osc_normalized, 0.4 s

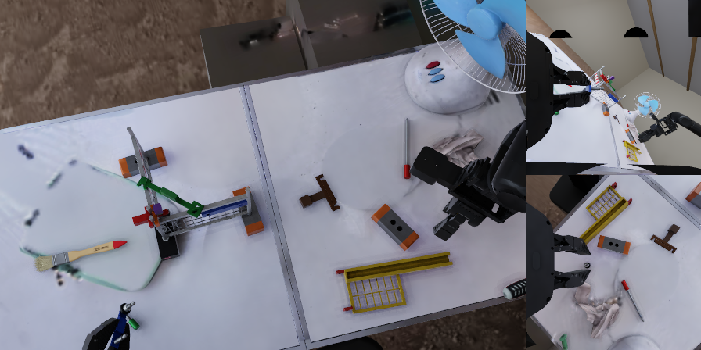R 295 -414 52, 0 2 -100, 62 -78 -2, 39. L 298 235 133, 75 -66 -10, -57 -56 -60, 14. Camera 150 21 1112, 32 -11 -94, -33 -94 0

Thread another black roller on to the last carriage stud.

[0.001, -0.045, -0.008, -0.019, 0.000, 0.008, 0.25, 0.000, 0.000, 0.000, 0.000, 0.000, 0.000, 1.00]
